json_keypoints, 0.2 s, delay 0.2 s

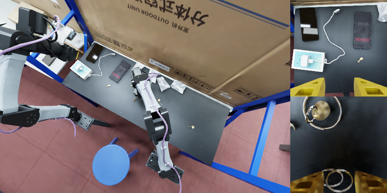R 317 13 17, -3 -2 -100, 6 -100 2, 28. L 275 350 322, 49 -2 -87, -3 -100 0, 25. Camera 108 -114 847, 25 12 -96, 47 -88 1
{"right": {"points": [320.6, 16.3, 137.2, 315.8, 37.2, 16.8, 318.8, -10.3, 17.8]}, "left": {"points": [215.6, 351.6, 426.5, 273.9, 326.9, 322.0, 275.4, 372.3, 322.0]}}

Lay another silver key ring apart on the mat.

{"right": {"points": [290.6, -45.1, 178.8, 283.9, -23.4, 58.9, 296.2, -66.5, 58.8]}, "left": {"points": [215.5, 351.5, 426.5, 273.7, 326.6, 322.1, 275.3, 372.5, 322.1]}}
